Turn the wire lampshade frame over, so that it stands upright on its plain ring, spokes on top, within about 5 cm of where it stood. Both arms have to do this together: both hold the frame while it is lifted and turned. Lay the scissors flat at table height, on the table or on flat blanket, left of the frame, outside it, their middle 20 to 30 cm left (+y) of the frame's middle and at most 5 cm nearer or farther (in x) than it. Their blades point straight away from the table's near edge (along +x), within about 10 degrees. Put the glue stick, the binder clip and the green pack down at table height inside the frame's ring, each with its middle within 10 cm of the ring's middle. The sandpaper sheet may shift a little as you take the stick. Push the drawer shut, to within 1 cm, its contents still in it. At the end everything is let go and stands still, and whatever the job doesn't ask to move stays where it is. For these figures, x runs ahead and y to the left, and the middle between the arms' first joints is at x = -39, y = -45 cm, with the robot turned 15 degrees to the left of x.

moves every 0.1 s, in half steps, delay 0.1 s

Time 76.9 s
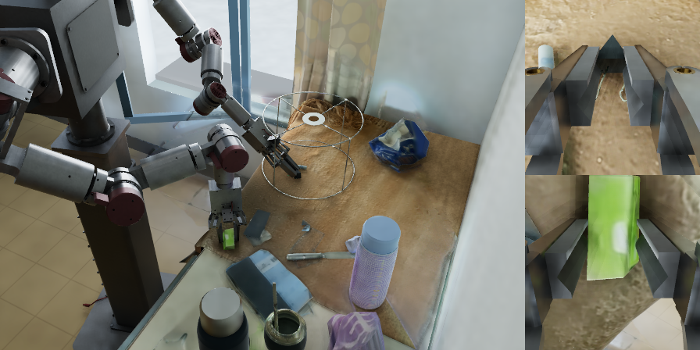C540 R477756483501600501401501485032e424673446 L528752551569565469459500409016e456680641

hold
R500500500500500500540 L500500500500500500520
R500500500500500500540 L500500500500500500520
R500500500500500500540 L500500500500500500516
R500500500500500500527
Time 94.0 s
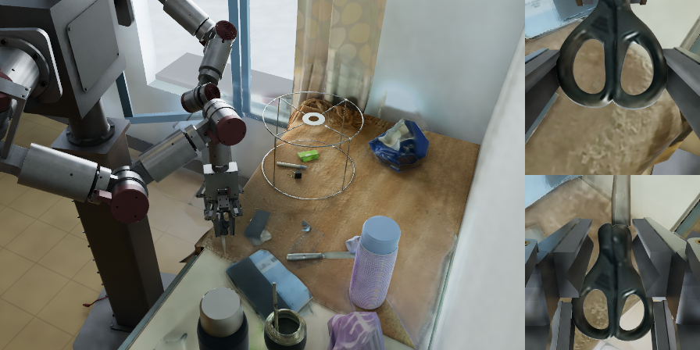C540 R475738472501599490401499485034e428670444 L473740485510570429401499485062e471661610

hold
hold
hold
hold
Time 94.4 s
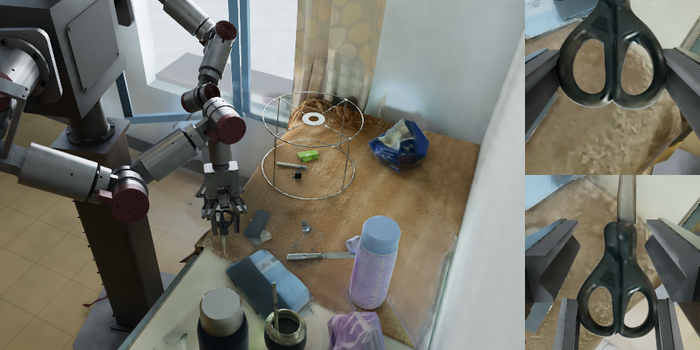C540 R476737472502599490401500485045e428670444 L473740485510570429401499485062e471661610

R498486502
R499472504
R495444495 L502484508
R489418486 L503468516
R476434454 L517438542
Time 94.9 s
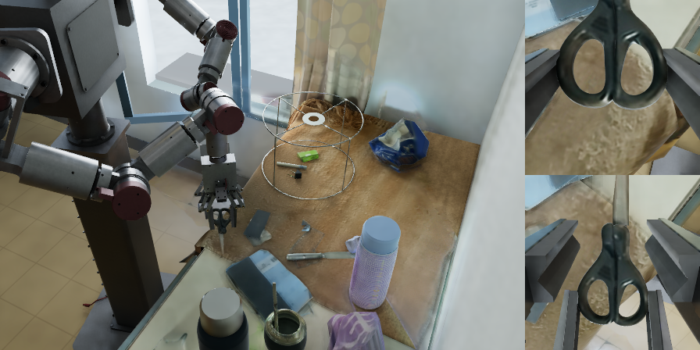C540 R474729472501599489401500485045e429668443 L472738486510570429401499485062e472660612

R464458422 L527412564500498502490
R456472407 L547406580502494502490
R454478403 L555408589502494500490
R456480407 L558416596502492500490
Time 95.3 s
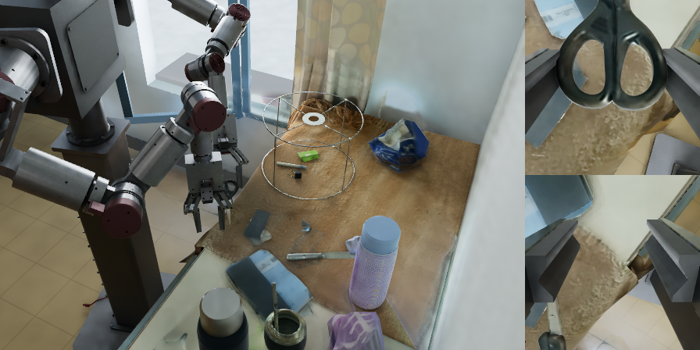C540 R467719456502599489401501485045e430670431 L478721500510571430401498484062e482651625

R460482412 L563422597502488502490e524456595
R475484426 L564426601502486502490e514460597
R486490452 L562432604500484502490
R494496479 L566436605502484502490
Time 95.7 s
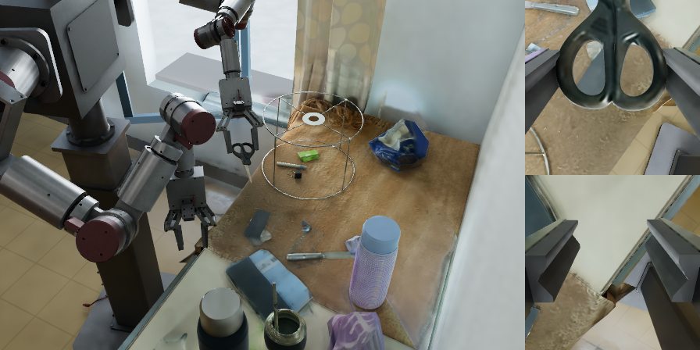C540 R459716441502599489401500485045e430667411 L489705520514572432403497476062e487641644

R498498492 L569440606504482501490
L569442608504480499490
L570448610502482500490
Re505488485 L572452612502482500490e463478589
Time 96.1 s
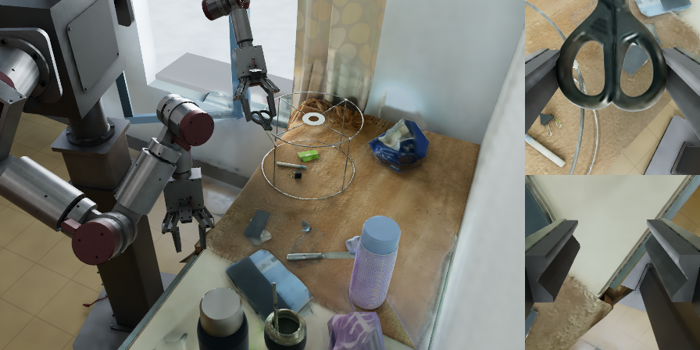C540 R458716440502599489401500485045e430667408 L502693543522574436407497465062e485631663

Re507488482 L574456613502480500490e460484582
R504498497 L568468613502480502490
L571472616502478502490
L573478618502478500490
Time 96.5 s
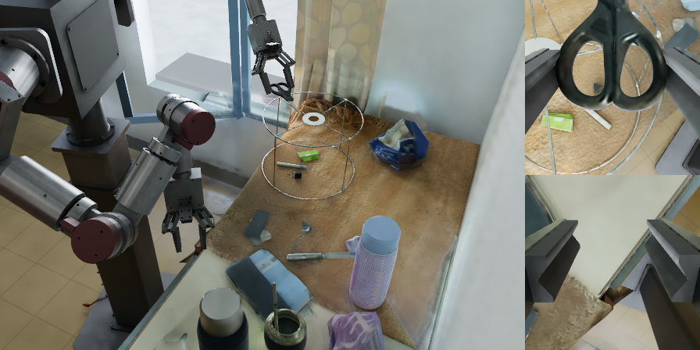C540 R459715440502599489401500485045e431665407 L517684566530575440412498453062e477626680

L573486618502478500490
L575500617500476500490
Re505488487 L575510615500476500490e452498545
Re505488485 L572532612500476500490e456502535
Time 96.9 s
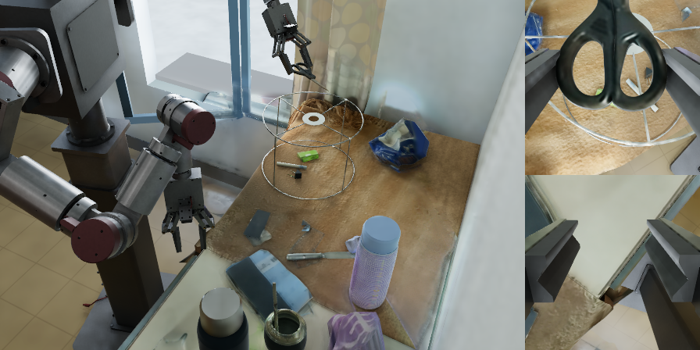C540 R458716440502599489401500485045e431665406 L533681590540574446420500440062e467622692

L567552607500476500490
L560576596500476500490
L556594583498476498490
L545614560498478498490
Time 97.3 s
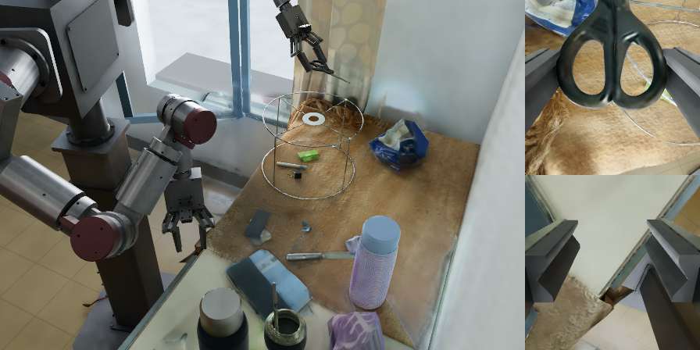C540 R459715440502599489401500485045e432664405 L548692610550573453432499426062e460623698

L535628542500478498490
L522636518502484498490
L513642503501492496490
Re504490489 L508646490502494498490
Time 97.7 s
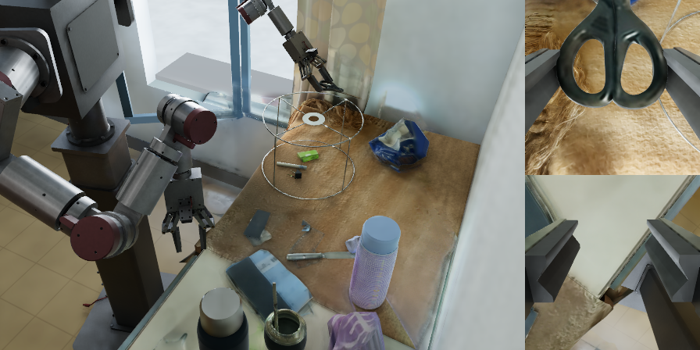C540 R459715440502599489401500485045e432663405 L558717618559570461446499416062e461632695

Re503490487 L502648479502498500490
L500624471
L498602472500500502490
L500560480
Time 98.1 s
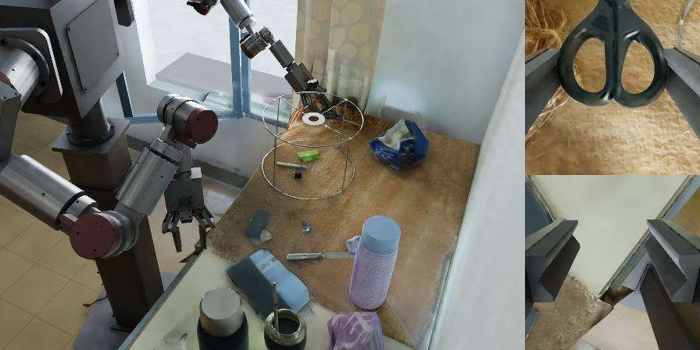C540 R459715440502599489401500485045e432662404 L561744616561570463449500414062e461652686

L497530484
L499510496
L500502498
hold
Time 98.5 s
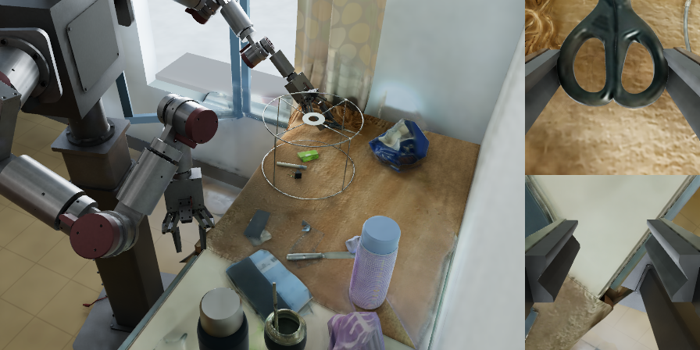C540 R459715440502599489401500485045e432662404 L561750614561570463449500414062e460658682

hold
L500504498
L500506498
L498506500
L500504500
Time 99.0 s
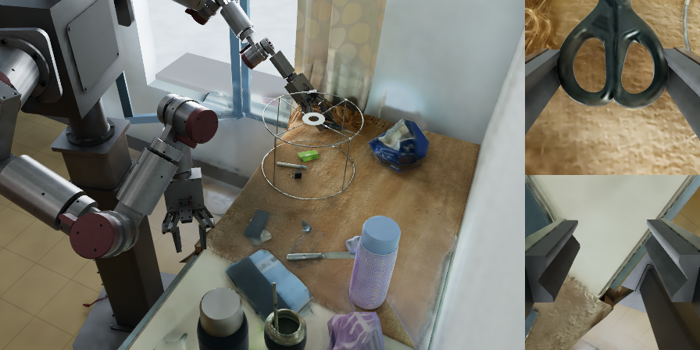C540 R459715440502599489401500485045e432662403 L561750613561570463449500414062e460658681

L500504500
L500506500
L500506500
L500504498
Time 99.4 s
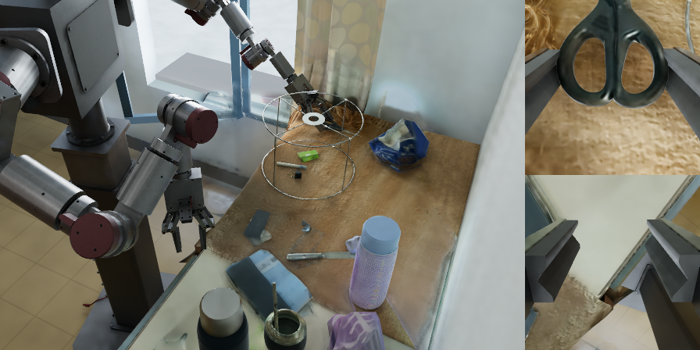C540 R459715440502599489401500485045e432662403 L561751613561570463449500414062e460659681

L500504500
L498504500
L498506500
L500506500
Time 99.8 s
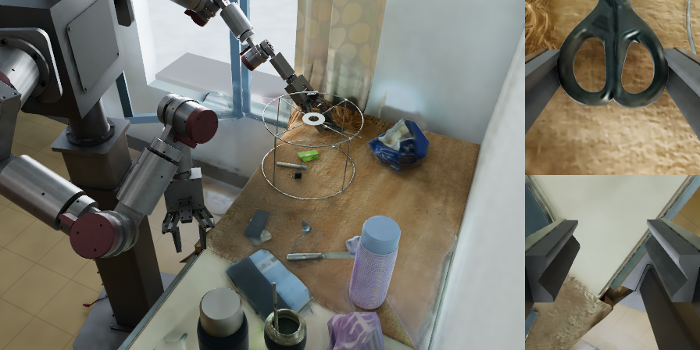C540 R459715440502599489401500485045e432662403 L561752613561570463449500414062e460660680

L500506498
L500504500
hold
L500504500
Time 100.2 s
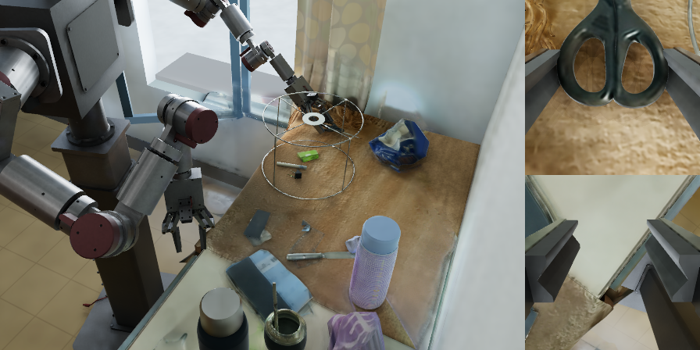C540 R459715440502599489401500485045e432662403 L561753613561570463449500414062e460660680

L500506498
L500504498
L500504500
L500504500
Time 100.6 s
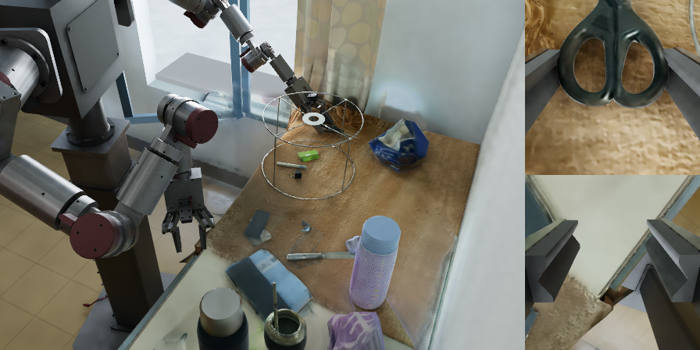C540 R459715440502599489401500485045e432662403 L561754613561570463449500414062e460661679

L500504500
L500506500
L500504500
L500504498
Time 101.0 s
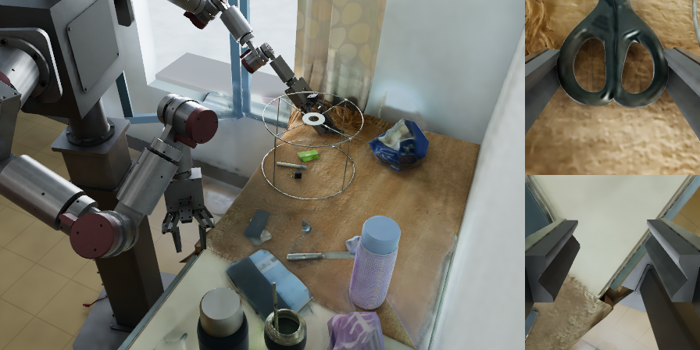C540 R459715440502599489401500485045e432662403 L561755613561570463449500414062e459662679

L500504500
L498504500
L500504500
L500506500
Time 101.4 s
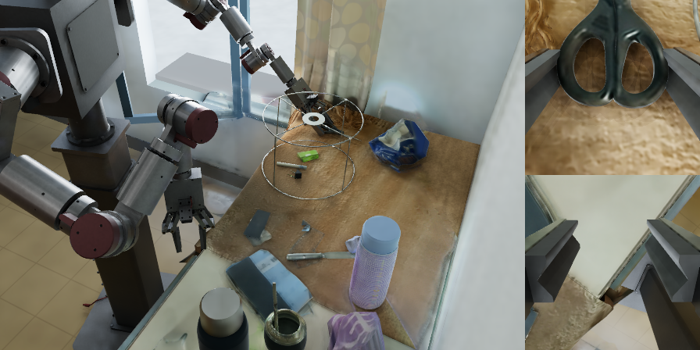C540 R459715440502599489401500485045e432662403 L561755613561570463449500414062e459662678

L500504498
L500504498
L500506500
hold
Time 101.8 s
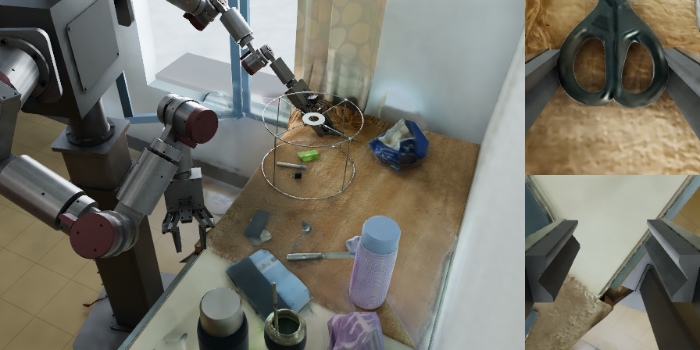C540 R459715440502599489401500485045e432662403 L561756613561570463449500414062e459663678

L500500500
hold
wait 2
L500500500500500500520
L500500500500500500520
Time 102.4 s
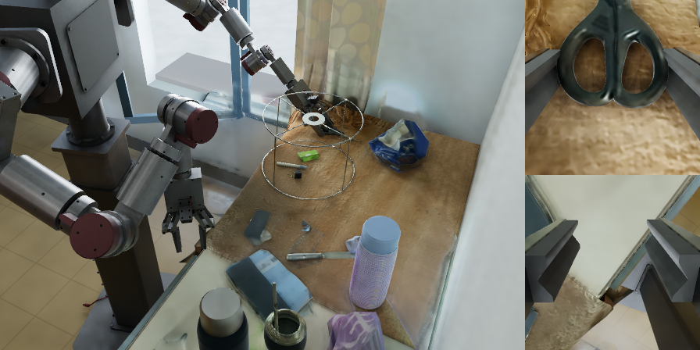C540 R459715440502599489401500485045e432662403 L561756613561570463449500414062e459663678

L500500500500500500517
hold
hold
hold
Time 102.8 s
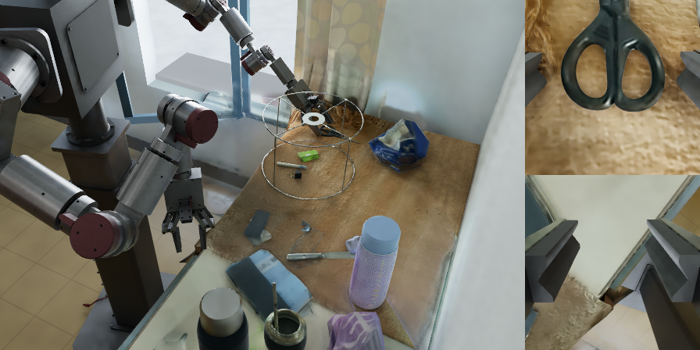C540 R459715440502599489401500485045e432662403 L561756613561570463449500414080e459663678

hold
L496488501
L491476504
L479452519
L467432529
L458428545
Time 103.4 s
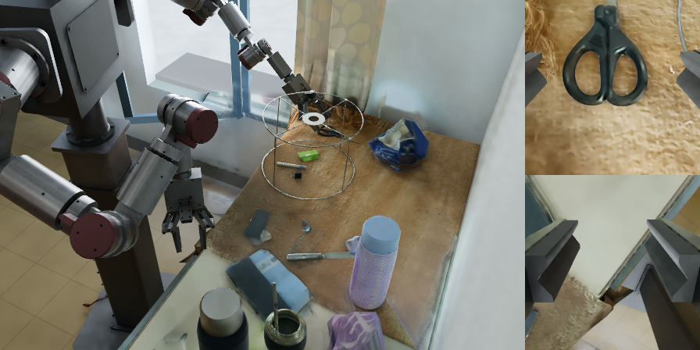C540 R459715440502599489401500485045e432662403 L557749614561570462448500415080e457658684

L450428553
L447432558
L443436561
L445442558
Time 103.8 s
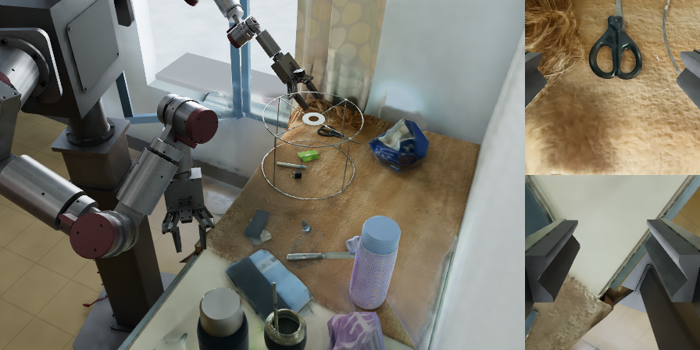C540 R459715440502599489401500485045e432662403 L547733623561569462448499414080e450645698

L446448554
L461466539
L473484528
L487494515
